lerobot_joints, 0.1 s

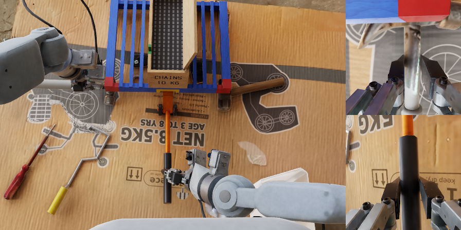R joints -36 53 -68 94 108 11 23, 241 26 48, 27 51 -81, -8 -83 -55, 23. L joints -2 -59 92 -51 -33 6 36, 500 243 42, 4 -17 -99, -100 3 -4, 19. Camera 107 12 1219, 25 0 -97, -1 -100 0
{"right_j1.pos": -35.6, "right_j2.pos": 52.6, "right_j3.pos": -68.4, "right_j4.pos": 93.9, "right_j5.pos": 108.2, "right_j6.pos": 10.7, "right_j7.pos": 23.2, "right_grip.pos": 23, "left_j1.pos": -2.0, "left_j2.pos": -58.9, "left_j3.pos": 91.9, "left_j4.pos": -51.1, "left_j5.pos": -32.6, "left_j6.pos": 5.9, "left_j7.pos": 36.2, "left_grip.pos": 18}

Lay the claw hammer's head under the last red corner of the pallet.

{"right_j1.pos": -36.0, "right_j2.pos": 52.3, "right_j3.pos": -68.9, "right_j4.pos": 93.0, "right_j5.pos": 108.2, "right_j6.pos": 10.3, "right_j7.pos": 23.9, "right_grip.pos": 0, "left_j1.pos": -1.7, "left_j2.pos": -59.2, "left_j3.pos": 91.7, "left_j4.pos": -50.8, "left_j5.pos": -32.8, "left_j6.pos": 5.9, "left_j7.pos": 36.2, "left_grip.pos": 0}
